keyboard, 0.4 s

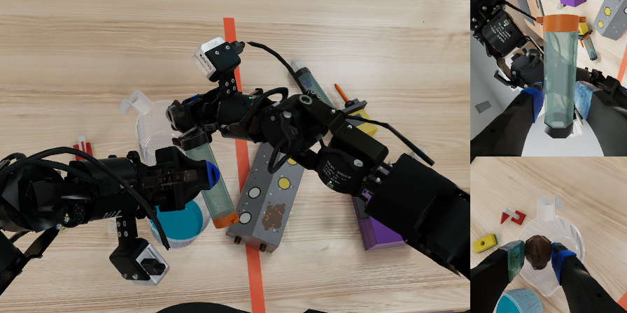R 54 725 374, -64 68 37, 70 30 65, 22. L 76 594 229, 84 44 33, -51 84 17, 27. Camera 865, 17 91 39, 98 -18 0

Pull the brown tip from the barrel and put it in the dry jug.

R> a2 f13 s2 x22 L> x27
